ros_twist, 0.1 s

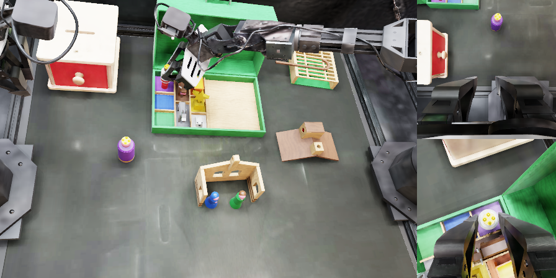R 257 111 64, 21 57 -79, 94 -34 0, 24. L 106 352 206, 1 -37 -93, -100 0 -1, 25. Camera -260 191 700, 46 -21 -86, -10 -98 19

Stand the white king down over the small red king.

right_twist: {linear: {x: 0.003, y: 0.000, z: -0.055}, angular: {x: 0.00, y: 0.00, z: 0.00}}
right_gripper: {position: 0.012}
left_twist: {linear: {x: 0.000, y: 0.000, z: 0.000}, angular: {x: 0.00, y: 0.00, z: 0.00}}
left_gripper: {position: 0.024}
